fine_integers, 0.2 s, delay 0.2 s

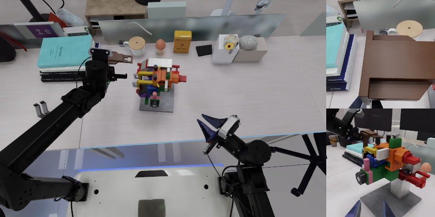R 219 -178 246, 71 71 1, 71 -71 -3, 24. L 457 173 233, 88 5 -47, -2 -99 -13, 6. Camera 32 -29 793, 39 -3 -92, -4 -100 1
21917,-17754,24612,-17534,-6959,-17465,2385,45749,17341,23253,-26029,1319,-15576,595

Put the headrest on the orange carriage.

21907,-17758,24608,-17537,-6961,-17467,2463,42396,11147,28730,-27375,400,-15845,0
